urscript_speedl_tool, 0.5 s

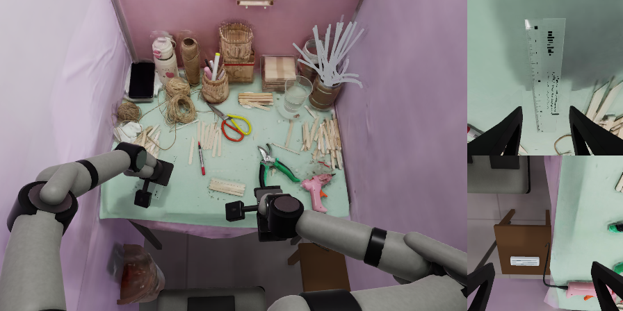R 106 845 233, -1 100 -2, -6 2 100, 89. L -206 958 407, 7 97 23, -96 0 29, 42. Camera 994, 2 89 45, 100 -2 0

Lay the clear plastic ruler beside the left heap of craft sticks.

speedl(in_tool([0.000, 0.000, 0.000, 0.00, 0.00, 0.00]), a=5) # right
rq_move(2) # right
speedl(in_tool([0.008, -0.001, 0.019, 0.00, 0.00, 0.00]), a=5) # left
rq_move(129) # left
